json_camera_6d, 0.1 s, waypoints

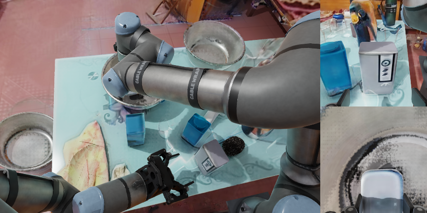R -125 -91 860, -10 49 87, 96 -18 21, 57. L 77 191 630, 78 -9 62, 43 81 -41, 88. Camera 751, 9 -49 -86
{"right": {"position": [-0.125, -0.091, 0.860], "rotation": [-0.256, -0.852, 0.456, 0.962, -0.177, 0.208], "gripper": 0.057}, "left": {"position": [0.077, 0.191, 0.630], "rotation": [0.463, -0.585, -0.666, 0.425, 0.806, -0.412], "gripper": 0.088}}

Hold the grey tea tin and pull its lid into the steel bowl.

{"right": {"position": [-0.127, -0.082, 0.875], "rotation": [-0.257, -0.850, 0.459, 0.962, -0.179, 0.206], "gripper": 0.071}, "left": {"position": [0.077, 0.191, 0.630], "rotation": [0.462, -0.585, -0.666, 0.430, 0.805, -0.409], "gripper": 0.088}}
